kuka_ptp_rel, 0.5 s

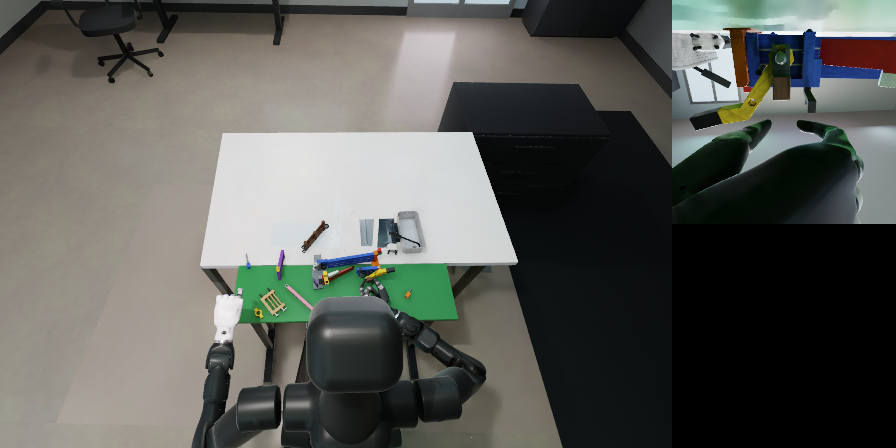R joints -18 -35 48 -8 -153 13 -7, 437 -120 83, 100 5 3, -5 100 0, 24, tips 2 91 166, 2 134 185, -10 96 122, -27 101 119, -48 106 117. L joints 12 35 17 -40 62 0 -14, 359 342 170, 77 3 -63, 62 -21 75, 29, tips -5 101 164, -3 149 172, 7 110 114, 24 113 115, 42 111 114. Camera -88 40 1249, 56 -3 -83, -4 -100 1

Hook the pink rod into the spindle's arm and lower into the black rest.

R: PTP_REL {A1 3.08, A2 -0.75, A3 -1.91, A4 -4.80, A5 5.04, A6 -1.63, A7 3.86}
R: GRIP(29.5)
L: PTP_REL {A1 -3.87, A2 2.01, A3 -4.54, A4 -1.81, A5 -0.82, A6 -0.30, A7 -10.27}
L: GRIP(24.0)
